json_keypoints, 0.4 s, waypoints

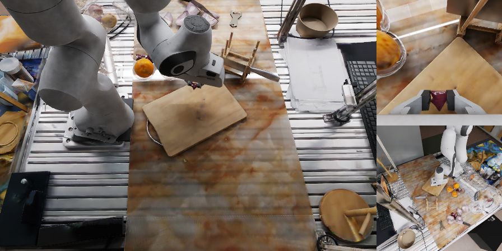R 111 -298 85, 0 1 -100, -27 -96 -1, 23. Camera -375 -280 827, 40 1 -92, 0 -100 -1
{"arm": {"points": [110.7, -298.5, 204.5, 116.4, -277.1, 84.6, 105.0, -318.5, 84.4]}}

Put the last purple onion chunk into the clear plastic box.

{"arm": {"points": [185.6, -248.9, 232.1, 190.5, -229.6, 112.0, 165.9, -262.9, 112.8]}}
